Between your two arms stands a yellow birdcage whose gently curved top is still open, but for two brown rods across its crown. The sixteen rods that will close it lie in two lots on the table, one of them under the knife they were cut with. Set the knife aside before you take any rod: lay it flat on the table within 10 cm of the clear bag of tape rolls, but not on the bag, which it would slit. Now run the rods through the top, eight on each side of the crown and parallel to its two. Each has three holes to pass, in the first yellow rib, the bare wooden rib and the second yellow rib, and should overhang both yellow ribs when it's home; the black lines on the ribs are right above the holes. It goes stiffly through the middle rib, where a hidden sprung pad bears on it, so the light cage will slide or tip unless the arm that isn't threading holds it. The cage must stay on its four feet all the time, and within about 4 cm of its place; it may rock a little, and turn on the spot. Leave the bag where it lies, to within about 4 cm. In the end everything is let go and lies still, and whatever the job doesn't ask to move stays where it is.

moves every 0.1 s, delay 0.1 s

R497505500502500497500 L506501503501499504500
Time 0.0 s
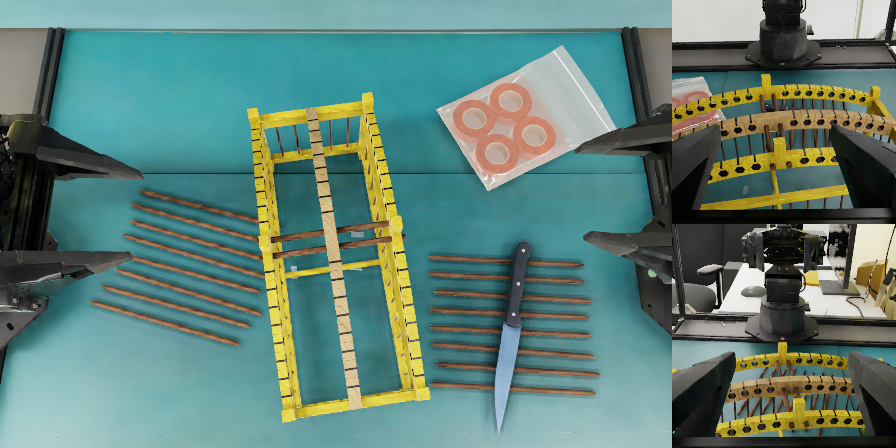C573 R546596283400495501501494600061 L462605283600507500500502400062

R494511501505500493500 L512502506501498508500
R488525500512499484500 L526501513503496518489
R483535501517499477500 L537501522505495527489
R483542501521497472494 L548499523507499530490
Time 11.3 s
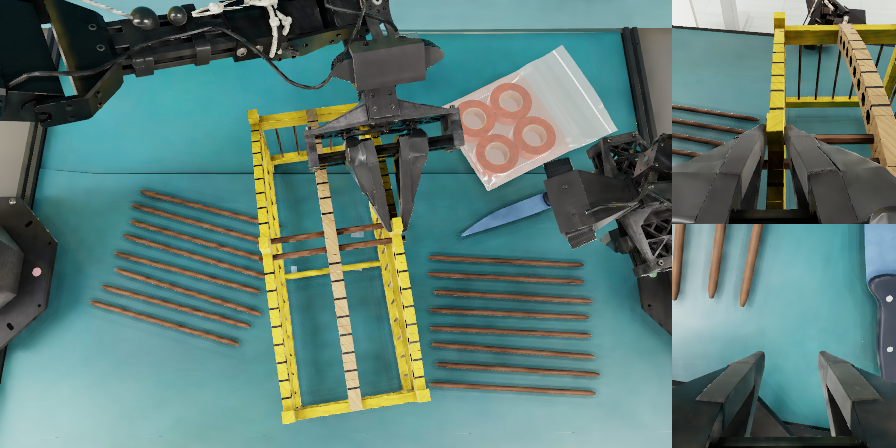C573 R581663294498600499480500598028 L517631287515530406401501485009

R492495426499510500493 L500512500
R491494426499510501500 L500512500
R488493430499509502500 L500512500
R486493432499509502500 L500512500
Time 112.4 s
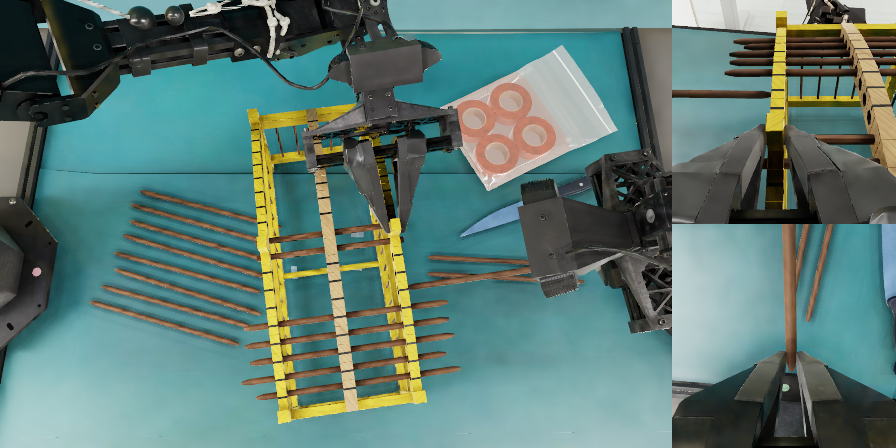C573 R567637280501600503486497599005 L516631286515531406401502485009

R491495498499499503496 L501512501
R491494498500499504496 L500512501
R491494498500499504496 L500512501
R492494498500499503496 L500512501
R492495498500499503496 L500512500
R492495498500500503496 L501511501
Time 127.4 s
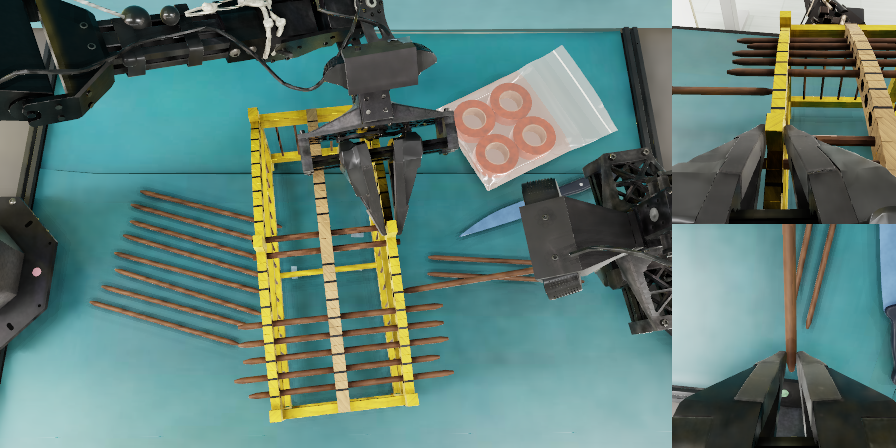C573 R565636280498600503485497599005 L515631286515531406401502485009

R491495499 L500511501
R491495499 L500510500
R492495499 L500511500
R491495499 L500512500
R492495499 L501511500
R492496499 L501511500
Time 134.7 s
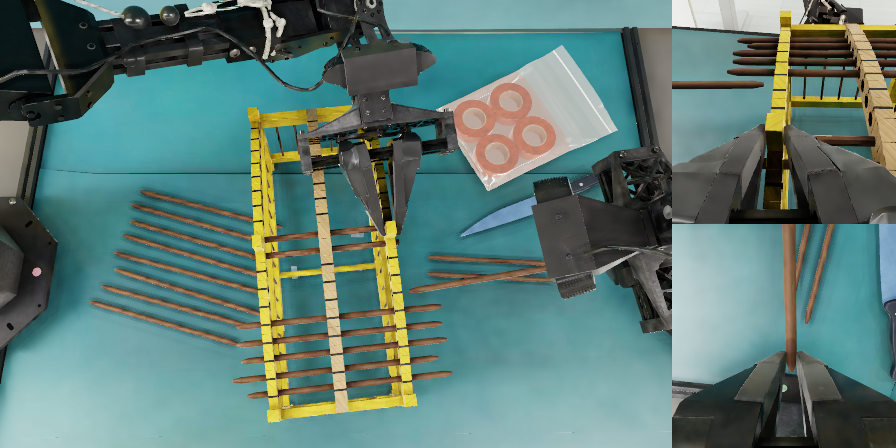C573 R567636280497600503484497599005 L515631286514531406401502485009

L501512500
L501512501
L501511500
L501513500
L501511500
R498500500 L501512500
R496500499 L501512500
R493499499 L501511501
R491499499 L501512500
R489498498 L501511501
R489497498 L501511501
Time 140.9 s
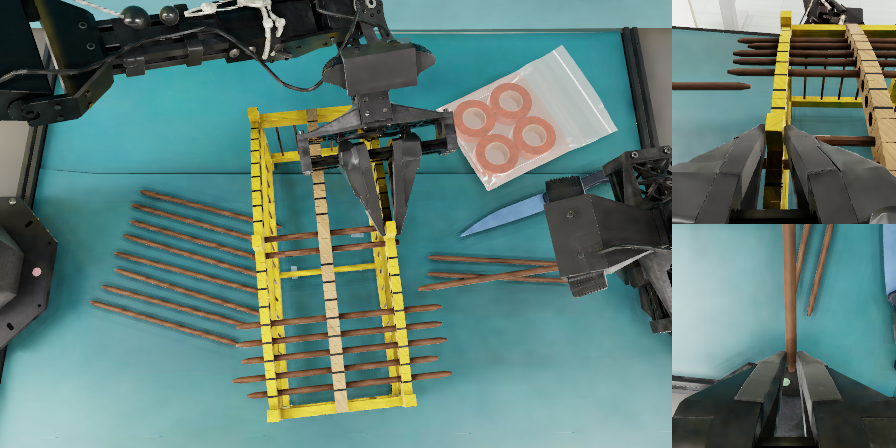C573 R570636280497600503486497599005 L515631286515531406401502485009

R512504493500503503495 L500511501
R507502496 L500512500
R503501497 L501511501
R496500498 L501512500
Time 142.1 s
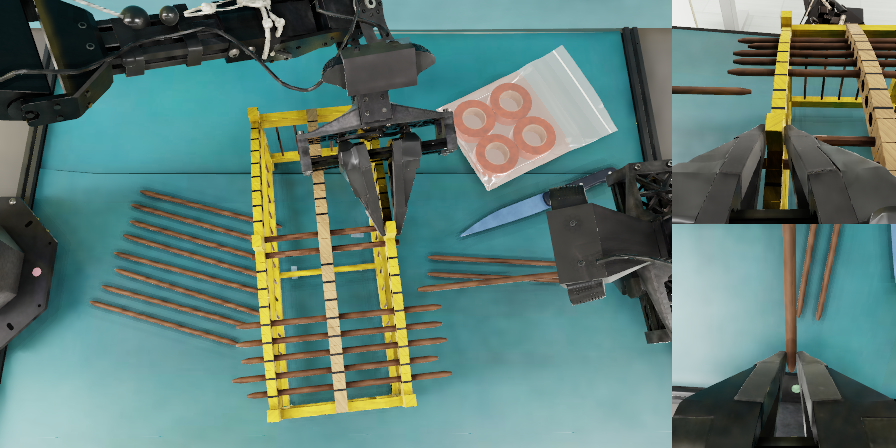C573 R570638278496600503489496599005 L515631286515531406401502485009

R494497498 L500512501
R494496498 L500512501
R495496498 L500511500
R496497499 L500511501
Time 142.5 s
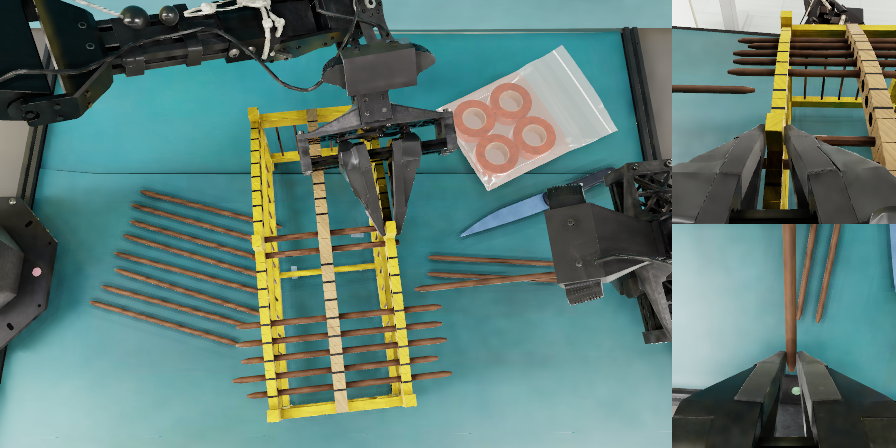C573 R569637278495600503489496599005 L515631286515531406401502485009

R498498499 L500511501
L500512501
L500512500
L500512500
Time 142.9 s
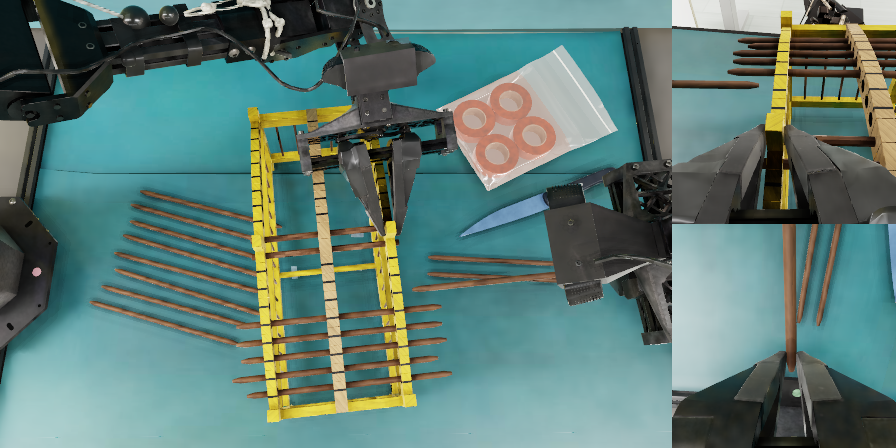C573 R568637278494600503489496599005 L515631286515531406401502485009

L500512500
L500512501
R498500500 L500511501
R496501500 L500512501
R495500500 L500512500
R494500500 L500512500
R494499500 L500512501
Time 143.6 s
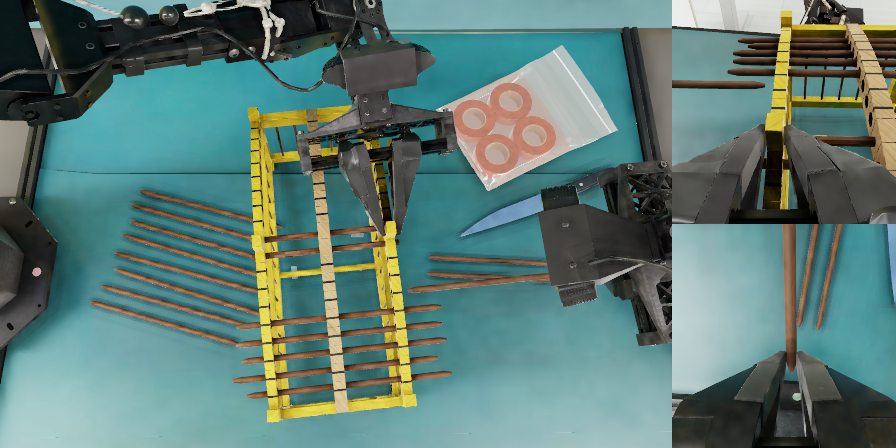C573 R567637278494600503489496599005 L515631286515531406401502485009

R494500500 L501512500
R494500499 L500512501
R494500500 L500511501
R494499500 L500512501
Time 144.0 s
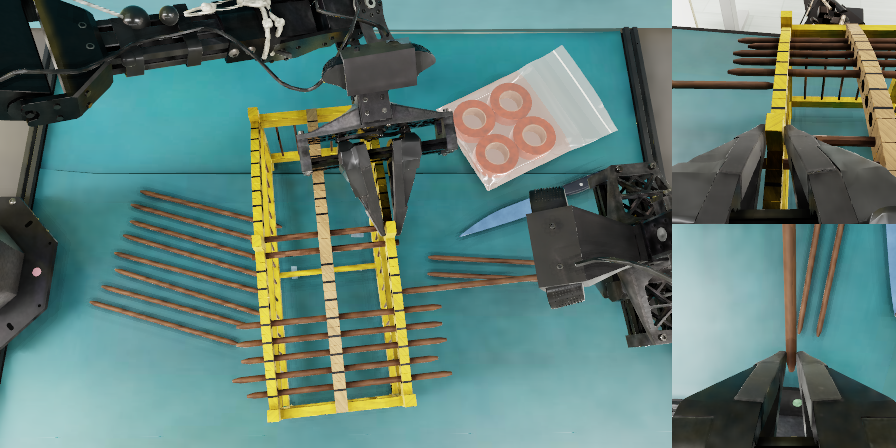C573 R565637277495600503489496599005 L515631286515531406401502485009

R494499500 L500512501
R496500500 L500512500
L500512500
L500512500
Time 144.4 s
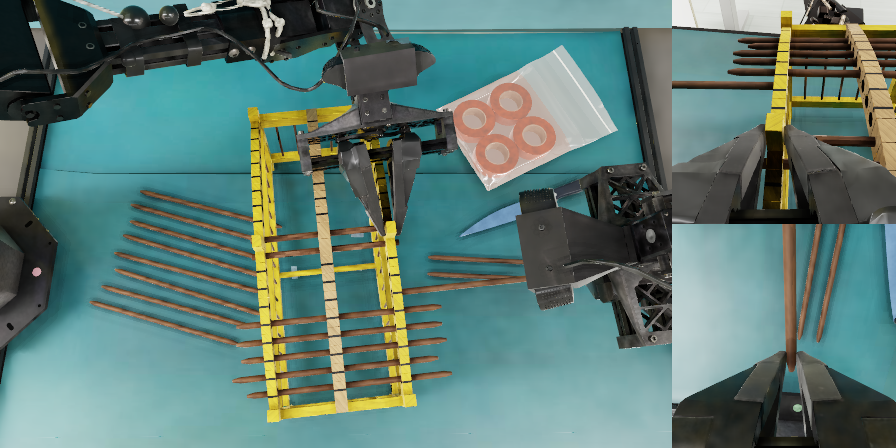C573 R563637277495600503489496599005 L515631286515531406401502485009

L500512501
L500511500
L500511501
L500511501
L500512500
L500512500
L500511501
L501512501
L500511501
L500512501
L500512500
R494499500 L500512500
R488500499500499499495 L500511501
R480500498 L500511500
R476500497 L500512500
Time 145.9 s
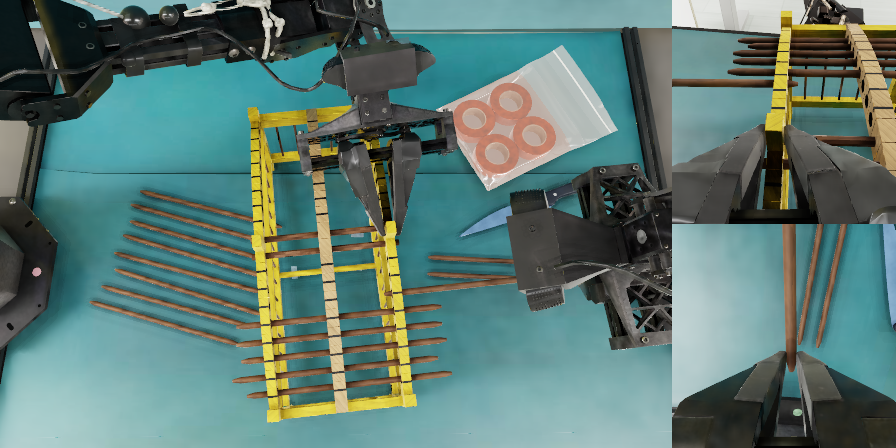C573 R560637277495600503489496599005 L515631286515531406401502485009

R474500497 L500512500
R475500498 L500511501
R480500499 L500511501
R486500499 L500511500
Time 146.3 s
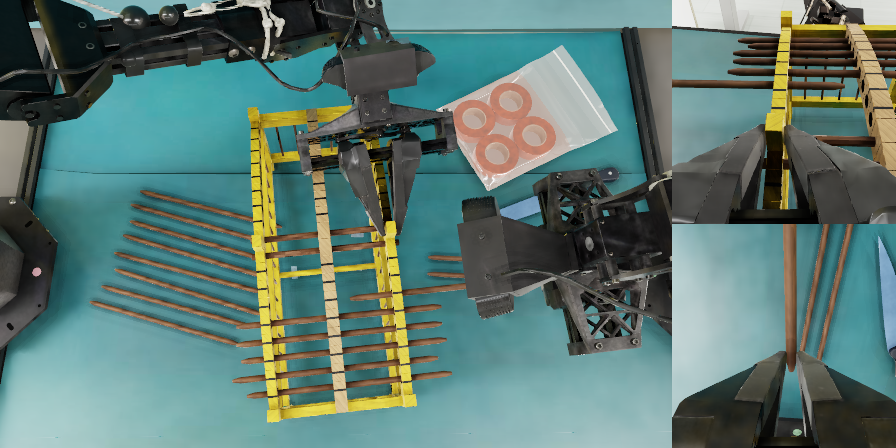C573 R552637276496600504489496599005 L515631286515531406401502485009

R489500500 L500511501
R490500500 L500511501
R491500500 L500512501
R492500500 L500511501
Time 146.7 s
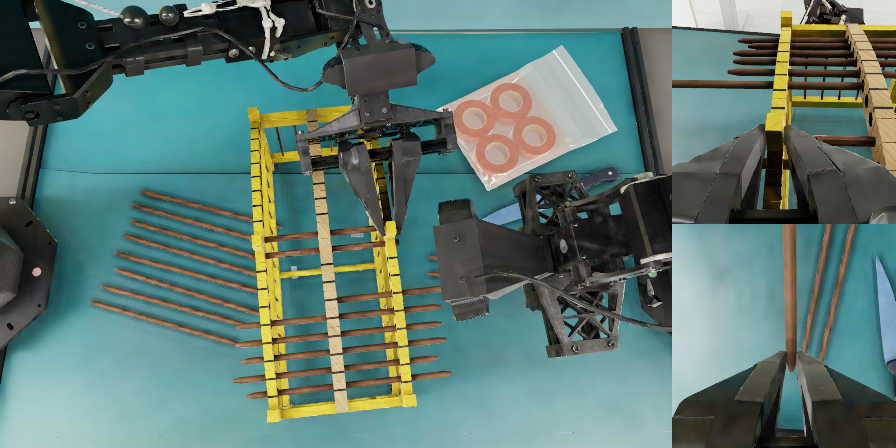C573 R548637275496600504489496599005 L515631286515531406401502485009

R495500500 L500512501
R498500501 L500511501
L500511501
L500512500
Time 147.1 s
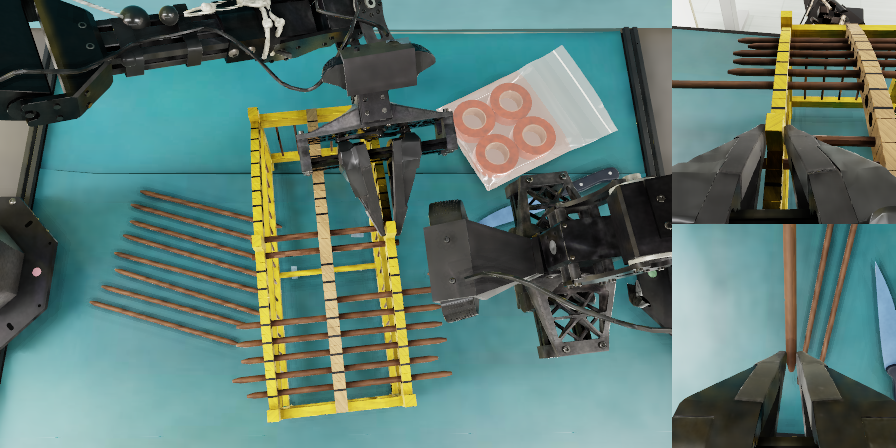C573 R546637275496600504489496599005 L515631286515531406401502485009

L500511501
L500512501
L500511501
L500511501
L500511501
L500512500
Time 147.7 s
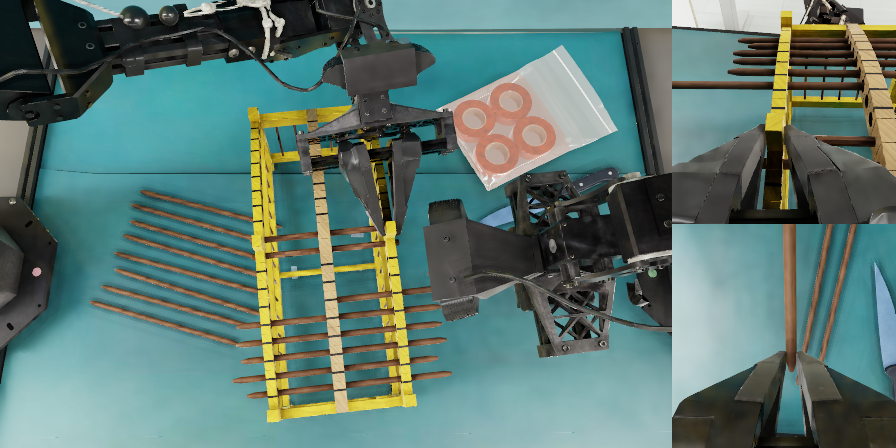C573 R546637275496600504488496599005 L515631286515531406401502485009

L500511501
L500511500
L500511501
L500511501
R494499499 L501511501
R487500498 L500511500
R479500498 L500511501
R475500497500501500495 L500511501
R474500497 L500512500
R475501497 L501511501
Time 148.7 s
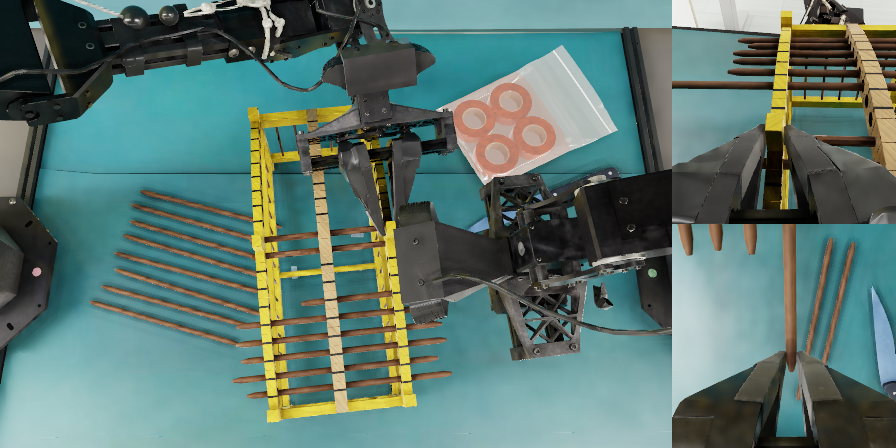C573 R539637275495600503488496599005 L515631286515531406401502485009

R480500498 L500512500
R485500498 L500511501
R489500499 L500512500
R490500499 L500511500
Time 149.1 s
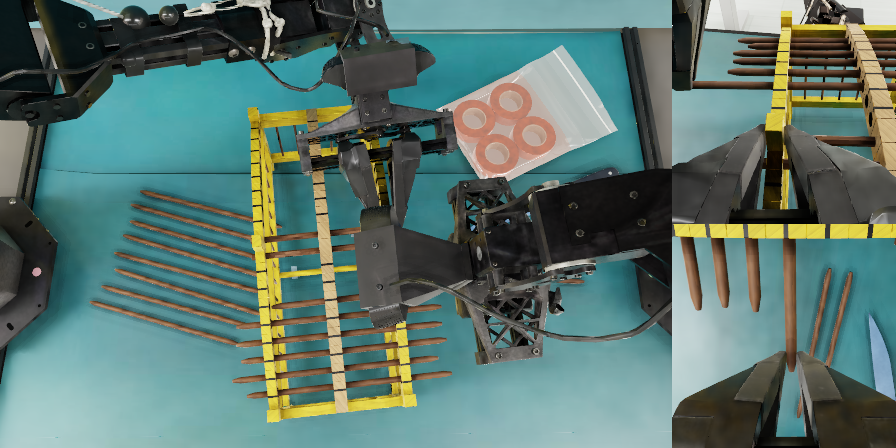C573 R533637274495600503489496599005 L515631286515531406401502485009

R491499499 L500511501
R493500499 L500511501
R495499499 L501511501
R497500500 L500511501
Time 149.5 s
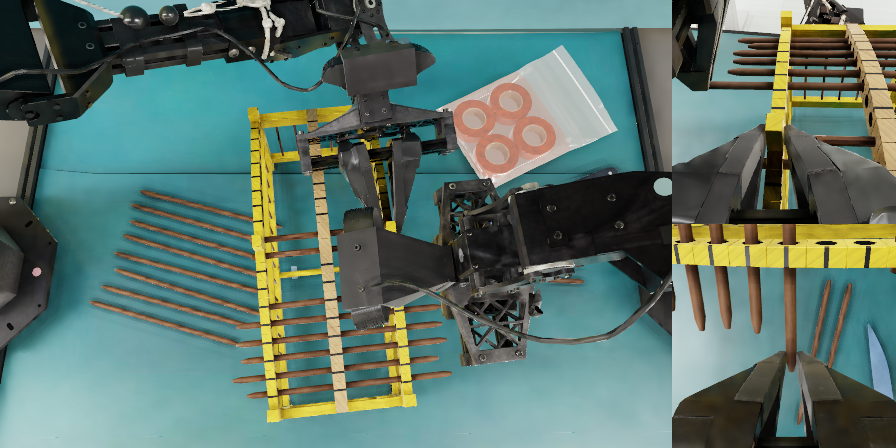C573 R530637274495600503489496599005 L515631286515531406401502485009

R499499500 L500511501
L500511501
L500511500
L500512501
L500511500
L500511501
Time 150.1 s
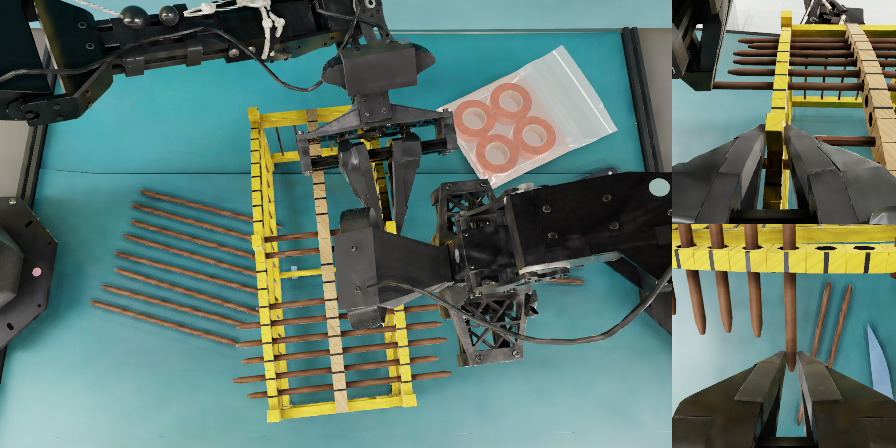C573 R530637273496600503489496599005 L515631286515531406401502485009

L500511501
L500511500
L500512500
L500511501
L501512501
L500512500
L500512501
L500512501
L500512501
L500512500
R496500500 L500511500
R491500499 L500512501
R486500499 L500512500
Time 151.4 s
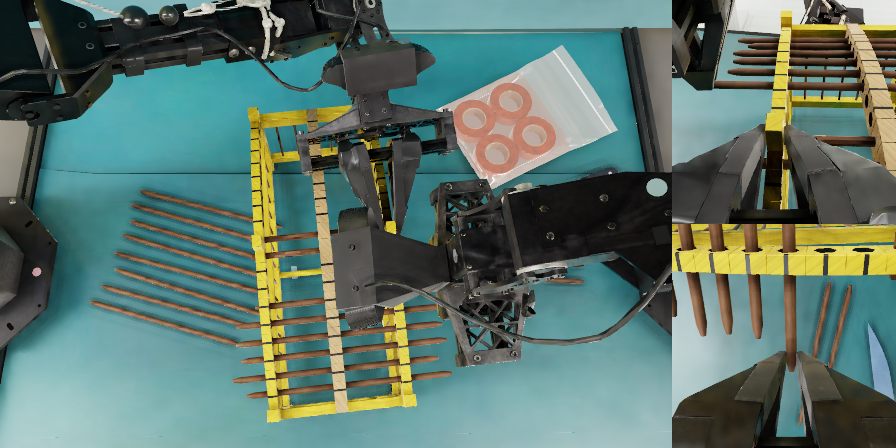C573 R529637273496600503489496599005 L515631286515531406401502485009

R484500499 L500512501
R485500499 L500511501
R488500499 L501511501
R493500499 L500511501
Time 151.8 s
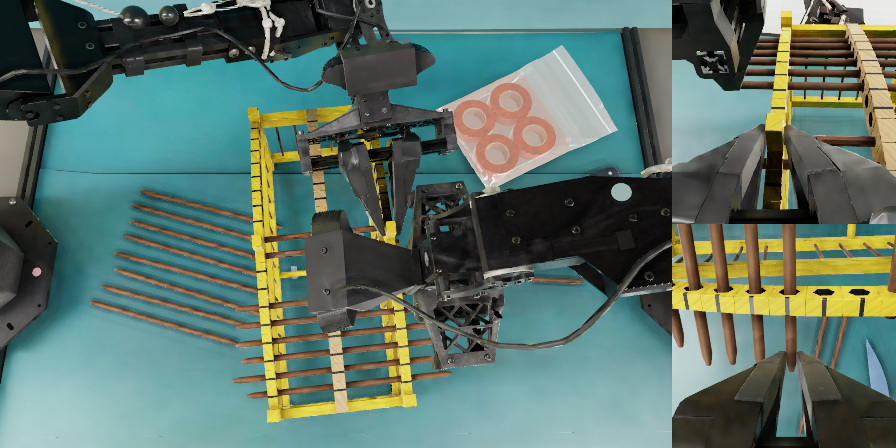C573 R524637273496600503489496599005 L515631286515531406401502485009

R497499501 L500511501
R499499501500500501514 L501512501
R500499501500500501506 L500512500
L500512500
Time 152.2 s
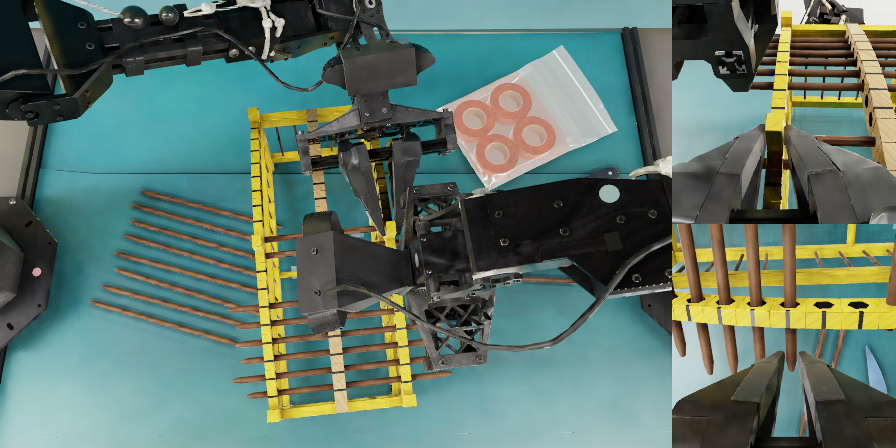C573 R523637273496600503490496599010 L515631286515531406401502485009

L500512501
R509494502 L500511501
R516490502 L501512501
R539493505 L500511500
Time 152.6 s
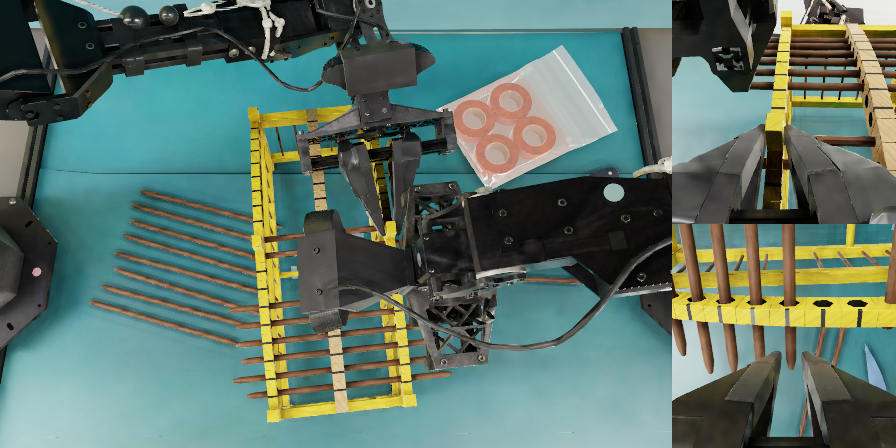C573 R523636273495600503490496599011 L515631286515531406401502485009

R558500508 L500511500
R568518510499502499500 L500512501
R570534512498505498500 L500512500
R570545514498507498500 L500511501
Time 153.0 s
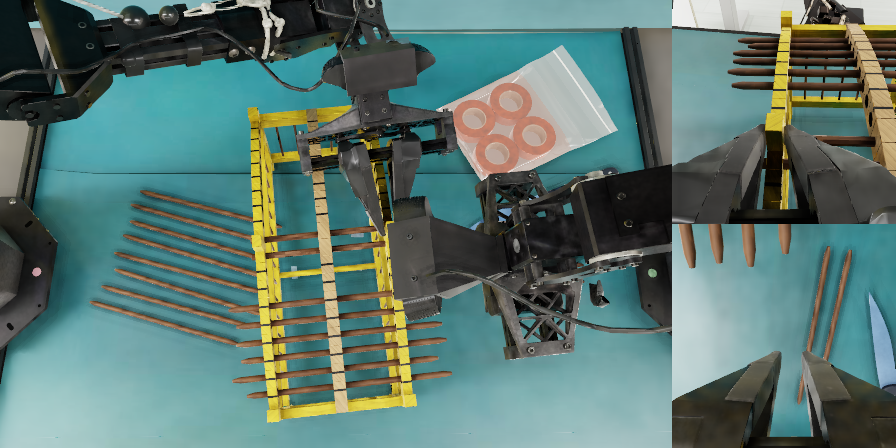C573 R542637275494600503491496599011 L515631286515531406401502485009

R570549515498508498500 L500511500
R568550514498508498505 L500512500
R566550513498508497505 L500512501
R555548510499507496500 L500512501
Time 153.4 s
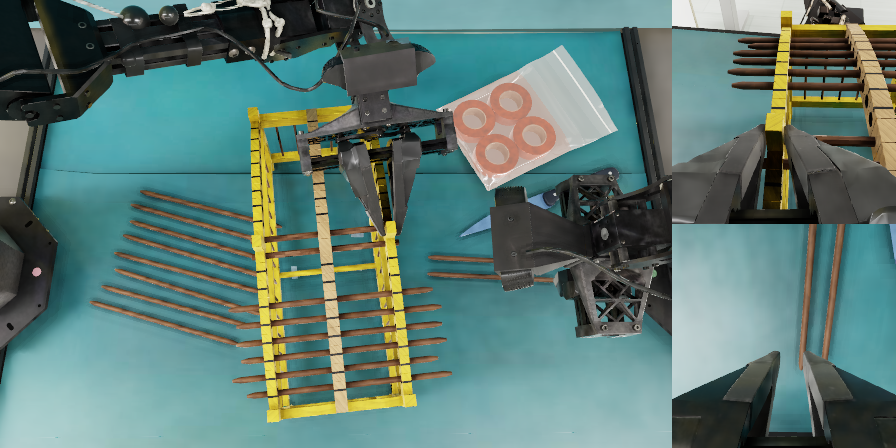C573 R564652280494600501499499600013 L515631286515531406401502485009

R542546507499505496500 L500512500
R527543504499503497500 L500511501
R520543503500501497500 L500512500
R515537501500500496500 L500512501
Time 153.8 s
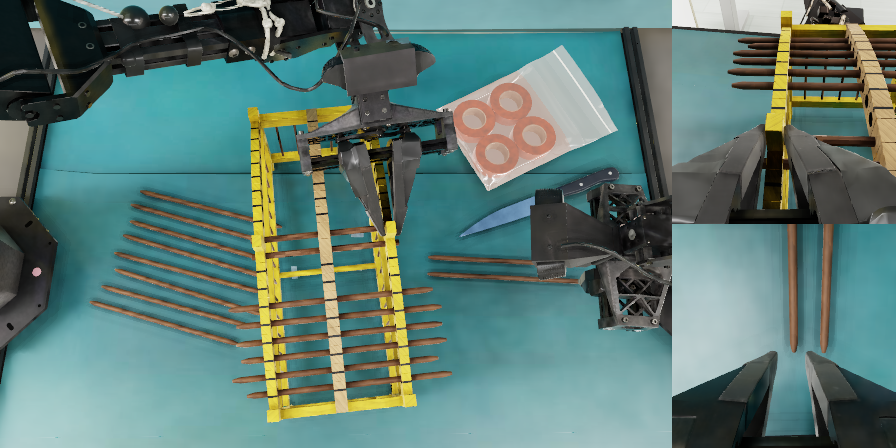C573 R575666283494600500506500600015 L515631286515531406401502485009

R512531500500500496500 L500511500
R510520500500500496500 L500511501
R509512500500500497500 L500512500
R510508500500499496500 L500511501
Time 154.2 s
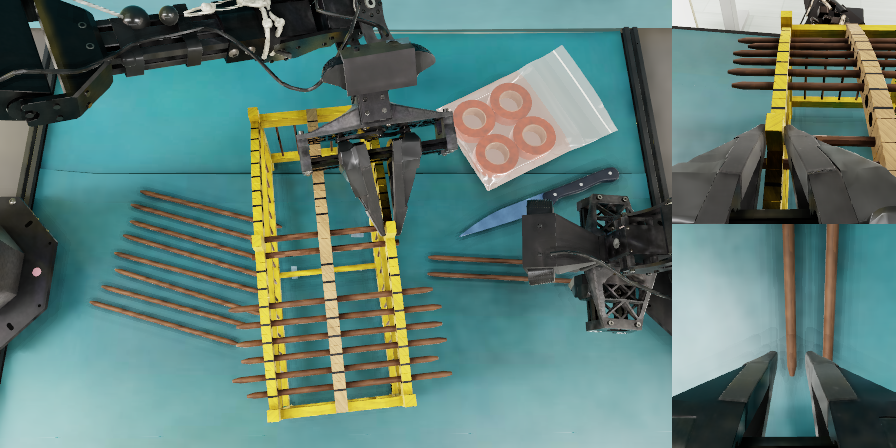C573 R576673283494600501506500600015 L515631286515531406401502485009

R511507500500499496500 L500511501
R511507499500500496500 L500511500
R511507500500500496500 L500511500
R507505500 L500512501
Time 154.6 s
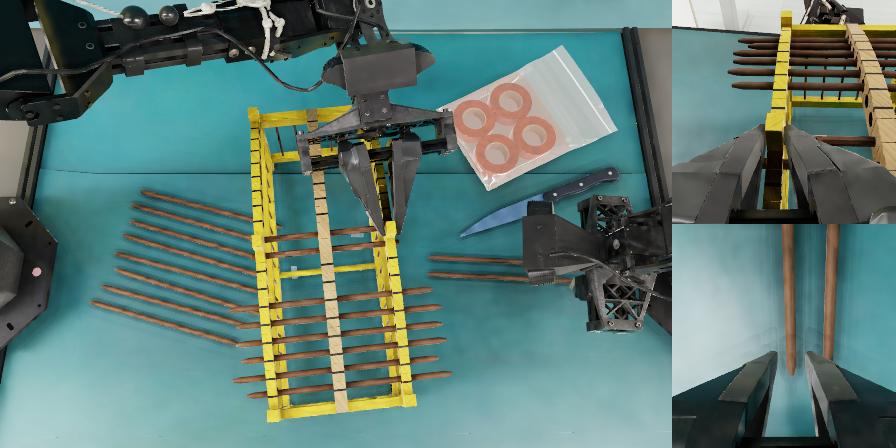C573 R577674283495600501506500600015 L515631286515531406401502485009

R504502499 L500511500
R503501499 L500511501
L501511501
L500511501
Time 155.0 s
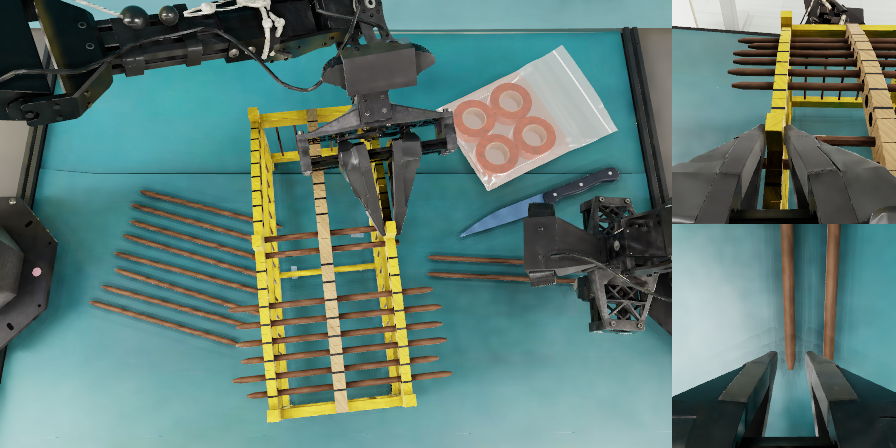C573 R578675283496600501506499600015 L515631286515531406401502485009

L500512501
L500512500
L500512501
L500511501
R498504499500500499500 L500511501
R497508499500500498500 L500512501
R496508499 L500512501
R494505499500500499500 L500511501
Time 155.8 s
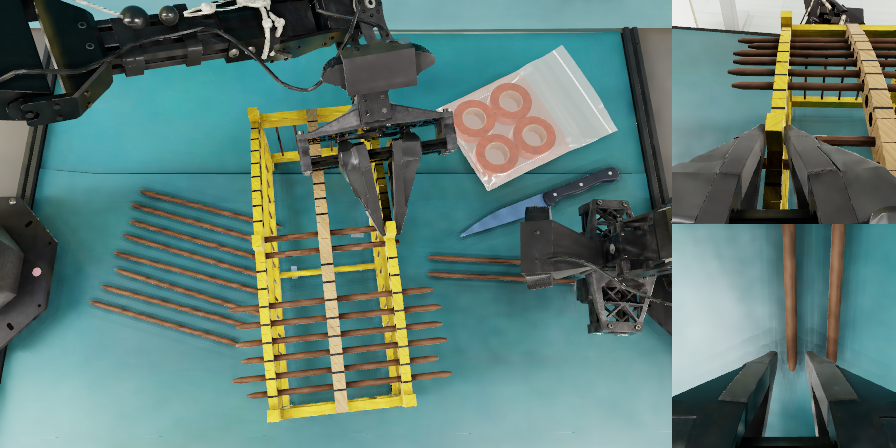C573 R579677283499600501506499600015 L515631286515531406401502485009

R493502499 L500512501
R494501499 L500511501
R494500500 L500511501
R495500500 L500512501
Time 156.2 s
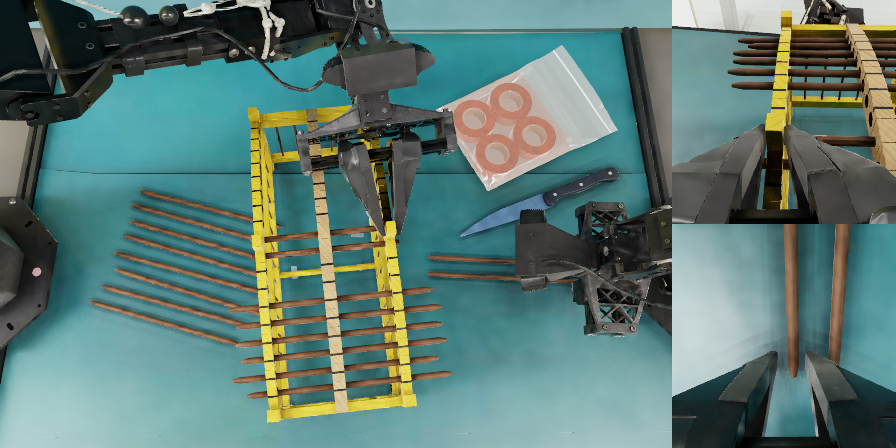C573 R579678283501600501506499600015 L515631286515531406401502485009

R495500500 L500511500
R495500500 L500511501
R495500500 L500511501
R495500500500500501484 L500511501
R495501500499500501484 L500512501
R495499500500500501495 L500511501
R495498500 L500511501
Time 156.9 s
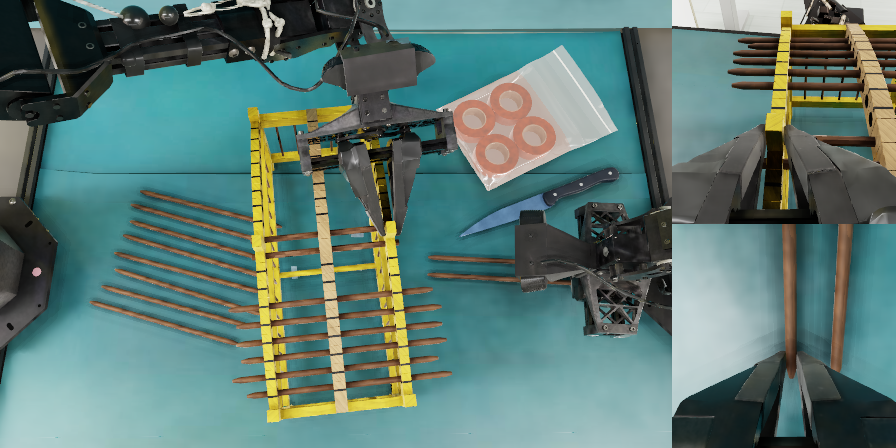C573 R579678282501600500506500600005 L515631286515531406401502485009

R496499500 L500512501
R496499501 L500511500
R496499500 L500512501
R496499500 L500512501
R495489500 L500511501
R495481501 L500511501
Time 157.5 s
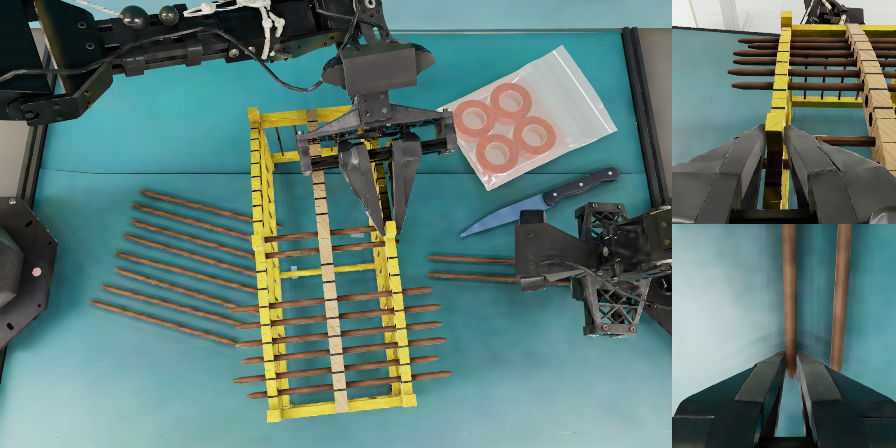C573 R579678282501600500506500600005 L515631286515531406401502485009

R494463501500498501496 L500512501
R493449501501498501496 L500511501
R489434502503494501496 L500512501
R488426502504490501496 L500511501
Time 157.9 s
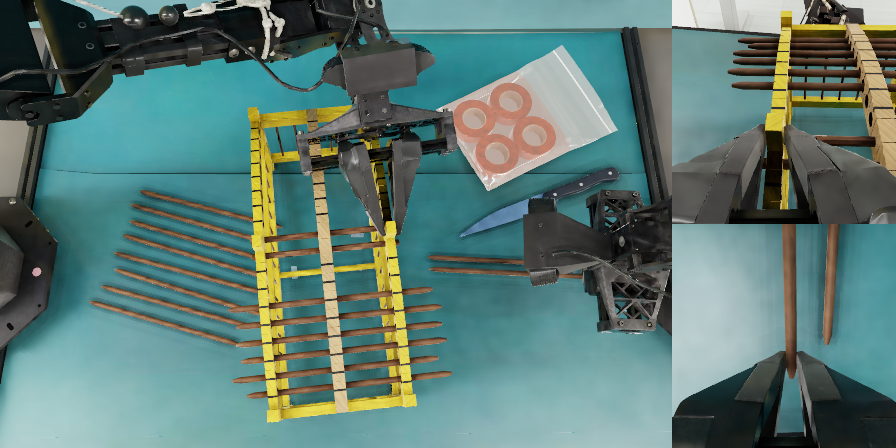C573 R577665283501600501504499600005 L515631286515531406401502485009

R488430501504489501496 L500512501
R489437501504489501496 L500511501
R484455499503493501496 L501512501
R478469497502495502496 L500511501
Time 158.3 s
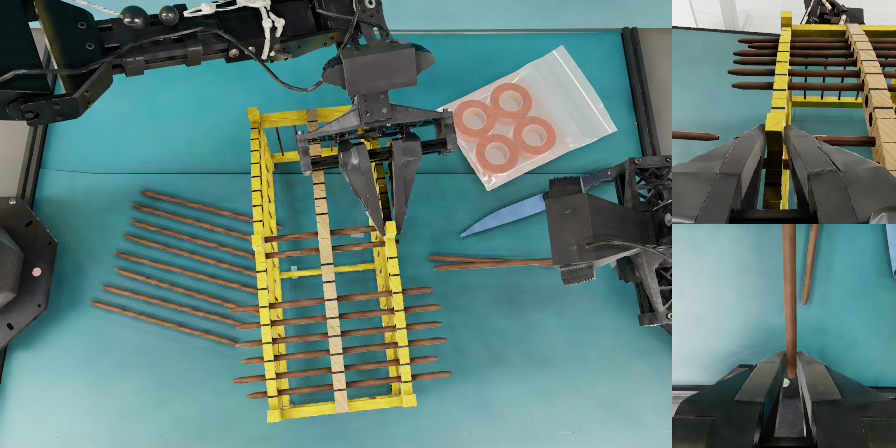C573 R574643283501600506493494600005 L515631286515531406401502485009

R477483496 L500512501
R479490497 L500511501
R486494498 L500512501
R492495499 L500511501
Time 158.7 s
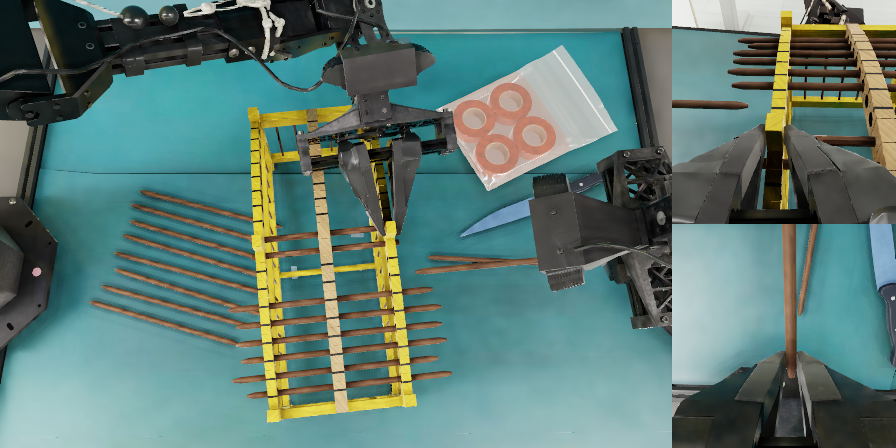C573 R568638282500600507490493599005 L515631286515531406401502485009

R495495500 L500511500
R495496500 L500512501
R496496500 L500511501
R497497500 L500511501
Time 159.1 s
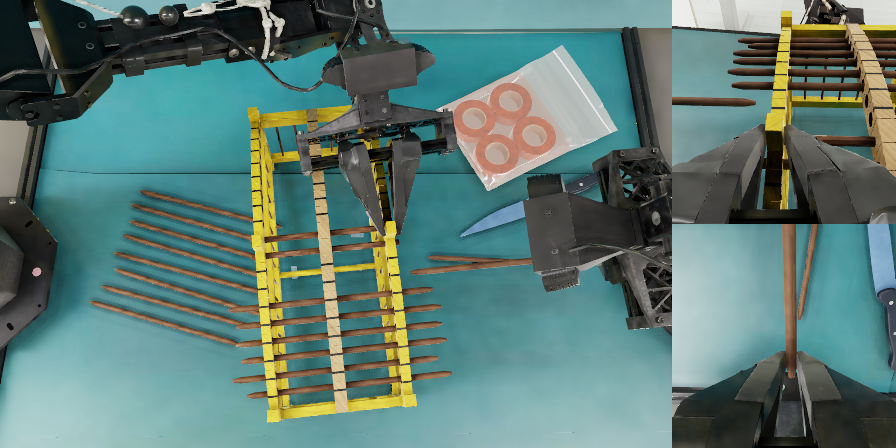C573 R567637282500600507490493599005 L515631286515531406401502485009

R498498500 L500511501
L500512500
L500511501
L500511501
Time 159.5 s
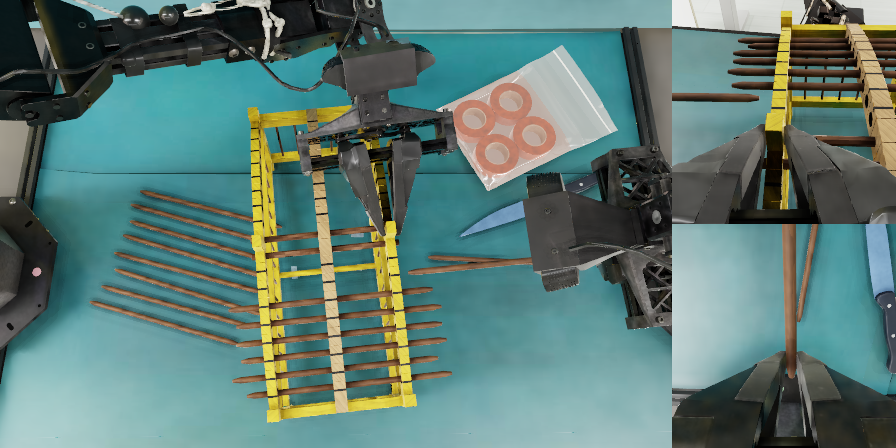C573 R567637282499600507490493599005 L515631286515531406401502485009

L500511501
L500512501
L500511501
R498501500 L500511500
R496501500500500499496 L500511501
R494501499 L500512501
R494501499 L500512501
R493500499 L500511501
R492500499 L500511500
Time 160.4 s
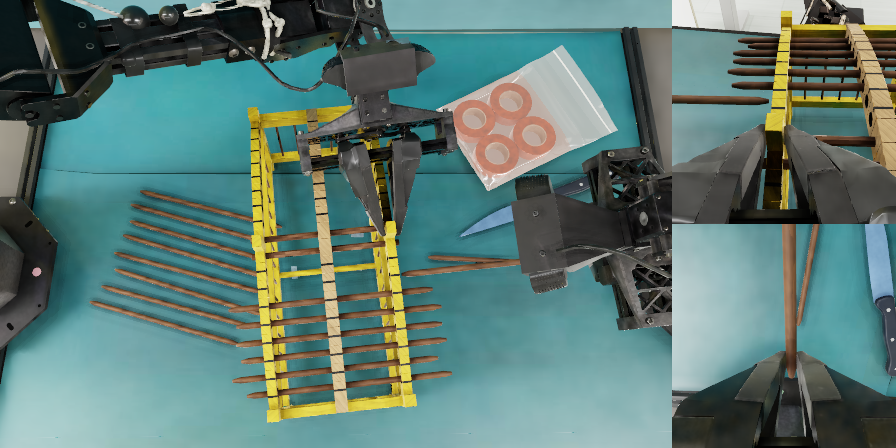C573 R565637282500600507489493599005 L515631286515531406401502485009

R493500499 L501512501
R494501499 L500512500
R496500499 L500512501
R498500499 L500511500
